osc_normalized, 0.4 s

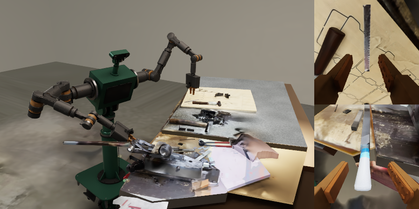R 700 -304 35, 54 57 -61, 72 -69 0, 46. L 463 517 91, 1 -1 -100, -95 30 -1, 30. Base. Camera 1773 -1209 774, -66 67 -34, 71 70 0

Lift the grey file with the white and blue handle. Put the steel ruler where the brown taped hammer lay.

[0.038, 0.063, -0.271, -0.004, 0.007, -0.032, 0.93, 0.023, 0.022, -0.314, 0.000, 0.004, 0.003, 0.18, 0.000, 0.000, 0.000]
